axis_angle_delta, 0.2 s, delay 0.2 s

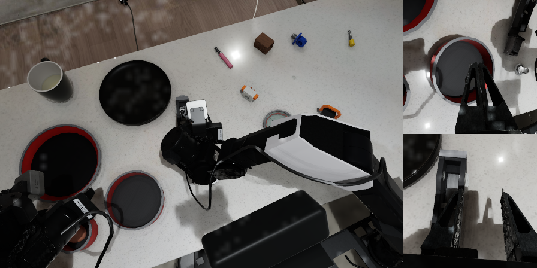R 429 -47 65, 79 -27 -55, -32 -95 1, 36. L 334 226 162, 52 -41 -75, -4 -89 46, 0. Camera 186 51 718, 29 -13 -95, -41 -91 0

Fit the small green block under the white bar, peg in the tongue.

right position: -0.7 -5.6 1.3; rotation: 0.26 0.85 0.46 6.0; gripper: 3.5
left position: 0.0 0.0 0.0
